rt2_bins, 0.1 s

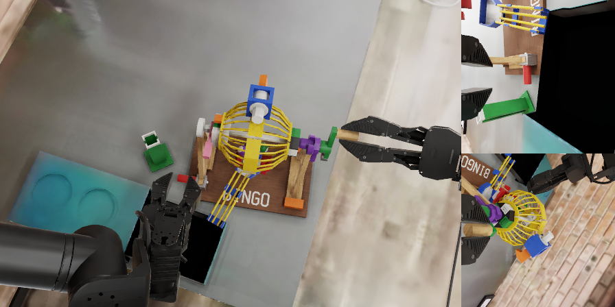R 456 -163 245, 33 90 -29, 85 -15 50, 17. L 406 136 134, 73 -8 -68, 17 98 7, 30. Camera 154 42 1013, 33 0 -94, -1 -100 0

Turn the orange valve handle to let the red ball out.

0 129 128 127 128 128 128 228 128 128 128 128 128 128 184
